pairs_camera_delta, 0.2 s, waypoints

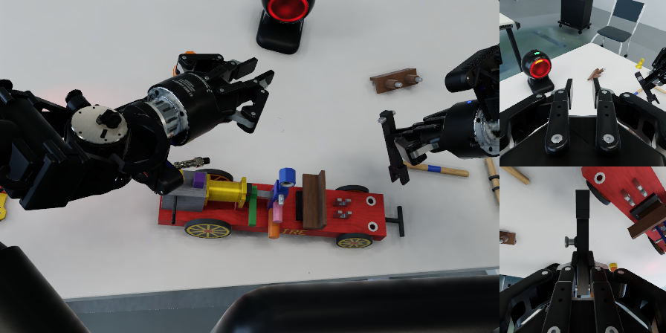R 219 -42 856, -51 4 86, -74 50 -46, 14. L 10 -123 757, 64 -41 65, 72 62 -31, 27. Camera 883, 16 -42 -89

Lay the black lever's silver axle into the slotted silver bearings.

R: position x=-25 y=-19 z=-12 rotation rx=+0.1 ry=-7.0 rz=+10.0 grip=-14 | L: position x=+13 y=-4 z=+10 rotation rx=-0.2 ry=+0.2 rz=+0.0 grip=-1
